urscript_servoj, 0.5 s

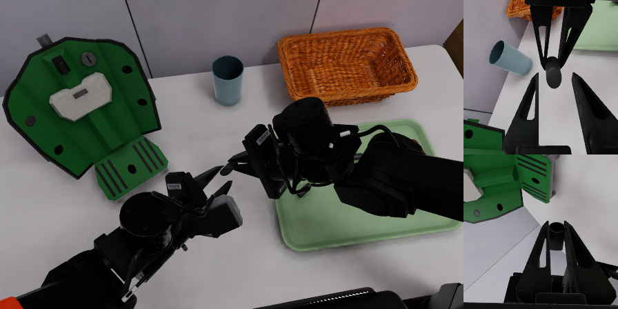R joints 44 103 -72 6 13 101, 296 6 162, 38 66 -64, -64 -32 -70, 12. L joints -49 91 -37 -37 5 43, 273 35 169, 66 -69 -31, -66 -34 -66, 29. Camera 69 47 674, 43 -7 -90, -16 -99 0
servoj([0.7739, 1.8055, -1.2520, 0.1111, 0.2208, 1.7700]) # right
rq_move(221) # right
servoj([-0.8493, 1.5827, -0.6450, -0.6443, 0.0844, 0.7578]) # left
rq_move(175) # left

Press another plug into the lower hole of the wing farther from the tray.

rq_move(255) # right
servoj([-0.8471, 1.6338, -0.6732, -0.6615, 0.0839, 0.7513]) # left
rq_move(189) # left
